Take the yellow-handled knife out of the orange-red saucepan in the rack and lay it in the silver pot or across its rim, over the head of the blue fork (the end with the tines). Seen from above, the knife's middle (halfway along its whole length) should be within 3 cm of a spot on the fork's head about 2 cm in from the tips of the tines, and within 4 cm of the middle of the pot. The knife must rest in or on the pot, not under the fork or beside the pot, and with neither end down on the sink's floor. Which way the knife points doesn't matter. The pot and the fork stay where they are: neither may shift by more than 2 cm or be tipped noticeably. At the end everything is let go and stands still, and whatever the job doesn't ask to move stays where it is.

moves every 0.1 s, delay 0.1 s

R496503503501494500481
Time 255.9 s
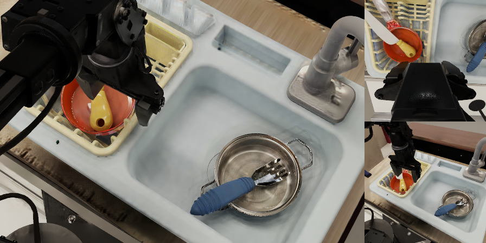C566 R485624312500600503413499550056

R495506506503489499481
R492510508504484499489
R490512508503481499500
R491512508503480499500
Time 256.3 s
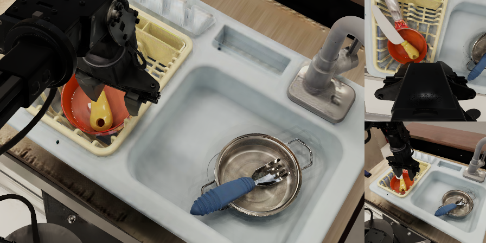C566 R482626314501600507407498536038

R492511507503480499500
R492511507503483499500
R492512506502486500500
R494510505502488500500
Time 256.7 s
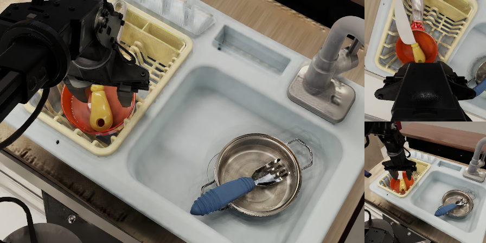C566 R479630317499599512401498511038

R497507503501493499500
R498506502501494499500
R498507503502493500500
R497508503501493500500
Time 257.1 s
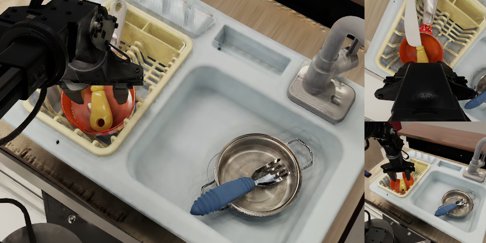C566 R477632319498599514400498500038

R497507503501493499500
R498507503502492499500
R499505502501495500500
R500503500
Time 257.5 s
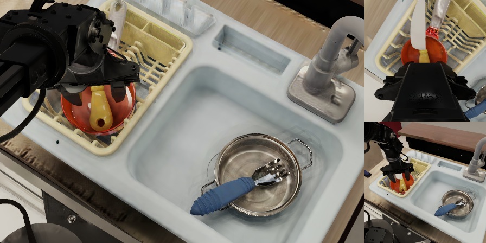C566 R475635320497599515401498490038

hold
hold
hold
R501503499506500500500
R499505499511500501500
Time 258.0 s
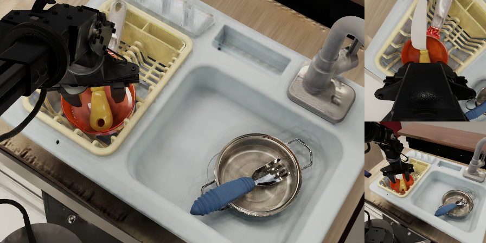C566 R475635320496599516401498489038

R499509499509501501500
R500509502506501501500
R500510502504500500500
R501509501503500500500
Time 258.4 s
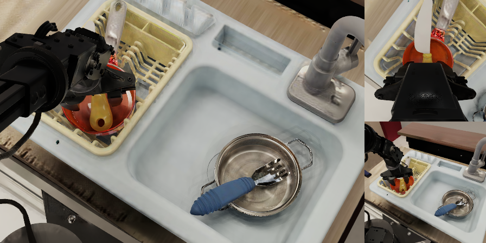C566 R474639321495596527401498487038

R501508500
R501507501502501500500
R501508502
R501508501502501501500
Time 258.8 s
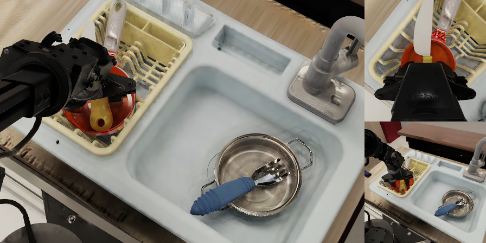C566 R474642322495595530401499487038

R500506500
R501503499500501500461
R502501499500501499461
R502500499500501500475
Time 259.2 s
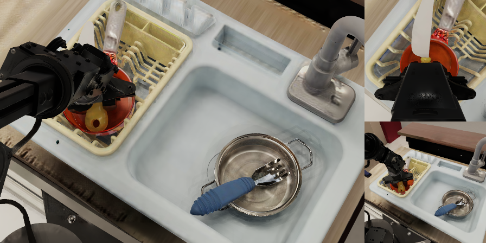C566 R473644322494595532401498487024

R502500500500500500476
R502500499500501500476
R501500499500500500476
hold
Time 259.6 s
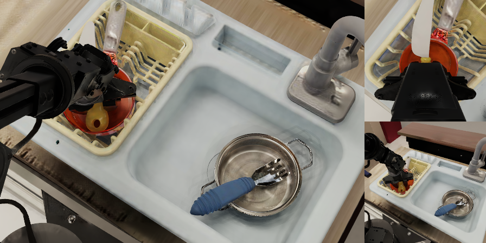C566 R473644322494595532401498487023

hold
hold
hold
R501483500499500499490
R500467500498499499490
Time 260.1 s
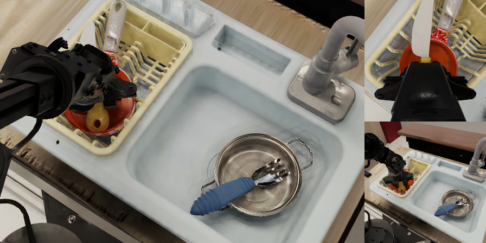C566 R474643321494595530401498486023

R512455496497497498490
R525451493496496497490
R534469491496497496490
R536489490496497496490
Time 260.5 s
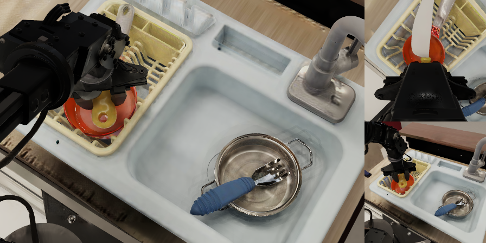C566 R479630317493598520402497482023

R534500486493497497490
R535501486493497497490
R535503485492496498490
R535502485492497498490
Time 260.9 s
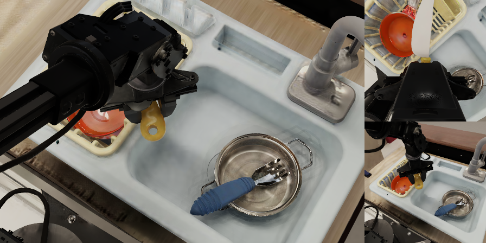C566 R492629311496599513403500476023

R535502485493497497490
R535503485493496497490
R534503485492496497490
R534505485491496497490
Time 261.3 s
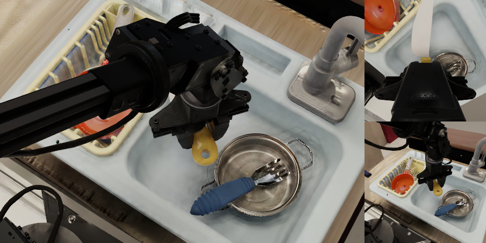C566 R506630304499600503404500471023

R534507486490496497490
R532507487491496498490
R521505492494497499490
R516507494497498499490
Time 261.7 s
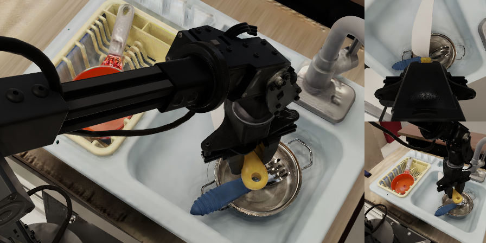C566 R517633298502600491406499466023

R514509495
R514510495
R512508497
R511506498499499498490
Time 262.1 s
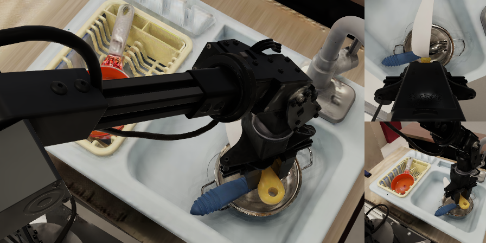C566 R522637296501599489406497465023

R509505498
R508504499
R508504499
R508504499
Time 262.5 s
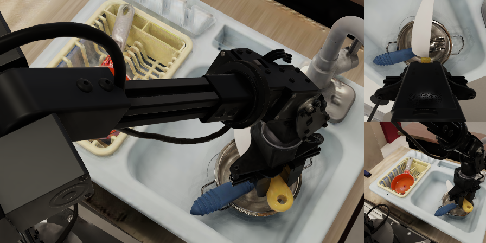C566 R524639294502599488407498465023

R508504499
R506502500
R504500501
R504499502
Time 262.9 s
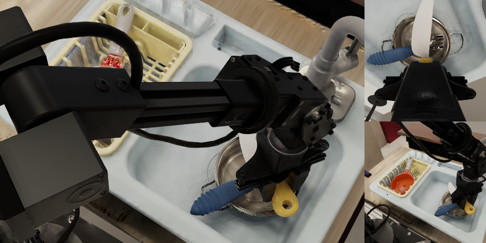C566 R525641294502599488406497465023

R503499502
R503498501
R503499501
R502499501
R502499501
hold
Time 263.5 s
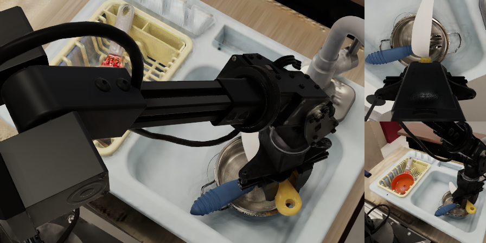C566 R526640294503599488407498464023

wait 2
R500506500499498500490
R501512502498496500490
R499511501499497500490
R498508500
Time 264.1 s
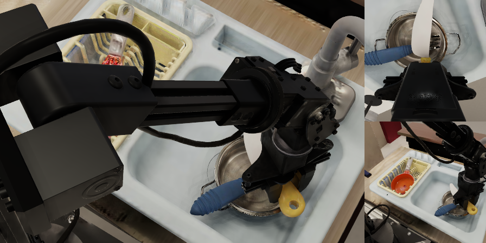C566 R528643294504599487408499462023

R498503500500500500514
R497502500499500501512
R497501500499500501510
R498501500
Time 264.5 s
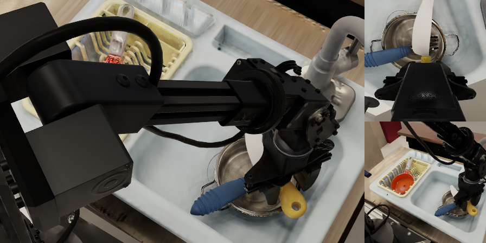C566 R528643294506599487408500461034

R498501499
R498501499
R497486500
R498472500
R494456500
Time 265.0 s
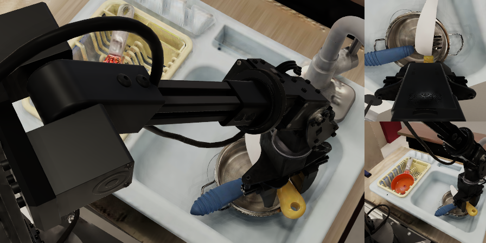C566 R527642293502599485408496462034

R490444500503500497500
R493461501503500497500
R499483503503499497500
R499495503
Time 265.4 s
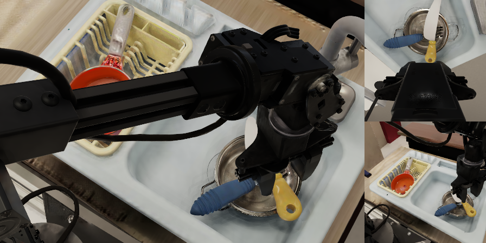C566 R524627292504599485407498462034

R498498503
R499498503
R499499502
R499499501
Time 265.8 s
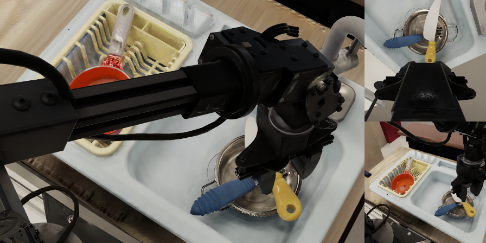C566 R524627292504599485408498462034

hold
hold
hold
hold
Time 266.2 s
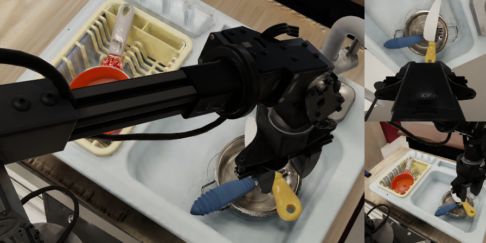C566 R524627292504599486408498462034

hold
hold
hold
hold
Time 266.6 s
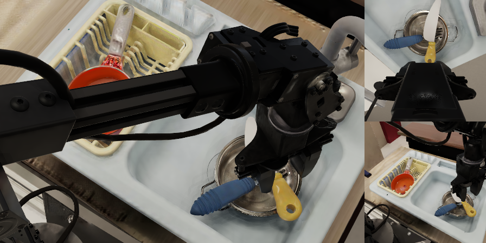C566 R524627293504599486408499461034

hold
hold
hold
hold
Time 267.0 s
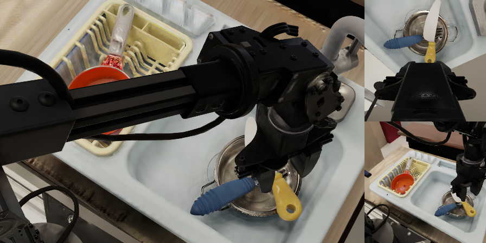C566 R524627293504599486408499461034

done
